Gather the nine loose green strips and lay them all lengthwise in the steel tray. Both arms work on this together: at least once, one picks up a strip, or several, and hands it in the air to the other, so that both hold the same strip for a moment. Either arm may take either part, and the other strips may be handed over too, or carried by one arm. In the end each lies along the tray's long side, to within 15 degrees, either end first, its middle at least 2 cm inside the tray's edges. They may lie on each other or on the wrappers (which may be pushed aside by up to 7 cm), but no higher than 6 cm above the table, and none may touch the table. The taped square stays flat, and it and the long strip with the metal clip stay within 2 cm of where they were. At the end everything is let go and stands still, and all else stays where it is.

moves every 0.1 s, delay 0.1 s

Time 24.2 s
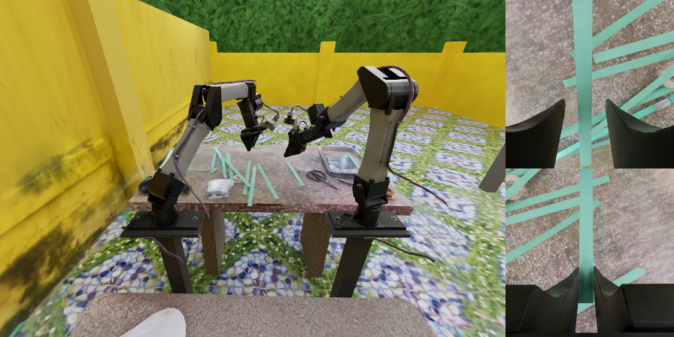C529 R536598459419552528534502594015 L501597472531594486466498406046

R521500493 L472470508502493499500
R538500491501507500490 L463478508501482499500
R552497491503514500490 L459480506502472499500
R562496491503524500490 L457478499502465499500
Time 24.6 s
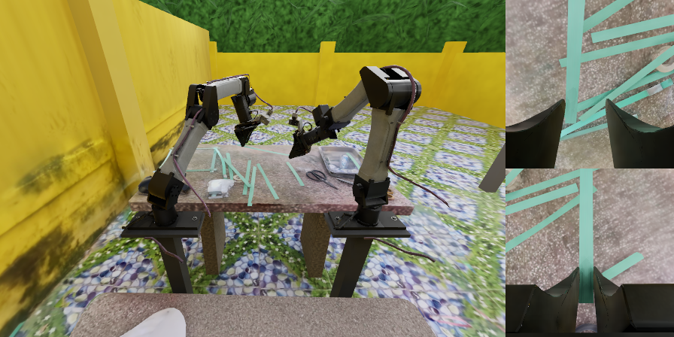C529 R544600458421553531539505592015 L492593475532594488476496403046

R566496496502531499490 L455477494501461500500
R570501497499537499490 L453480492501459501500
R573504498497541499490 L452485492500458501500
R574506497496542499490 L451488492499458502500
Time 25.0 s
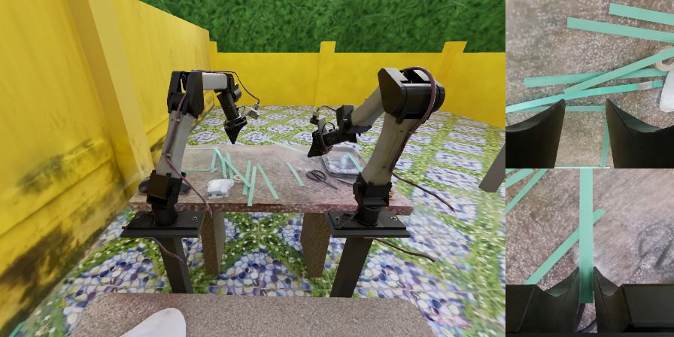C529 R565598458435552556566501575015 L479590476535594503514498401046

R575506497496543499490 L451489492499457501500
R576506497497544499490 L452489493500457501500
R577506496497544499490 L452488493500457501500
R576509495497543499490 L452488493500458502500
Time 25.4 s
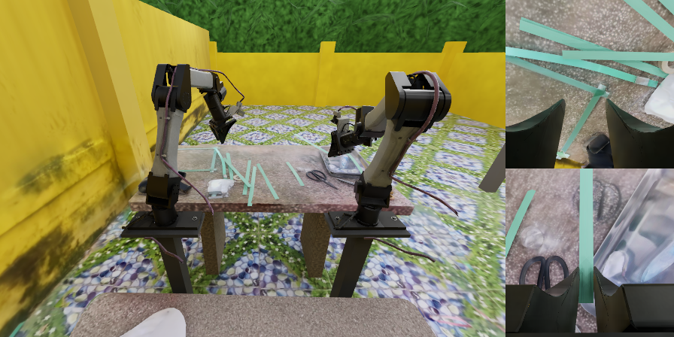C529 R588598458466554577592502540015 L464589475530594516554497416046

R576510494497542499490 L452488493501458502500
R564517493497535499490 L452490493501457502500
R553525491496528500490 L451489493501457502500
R536532489495518501490 L453490493501458502500
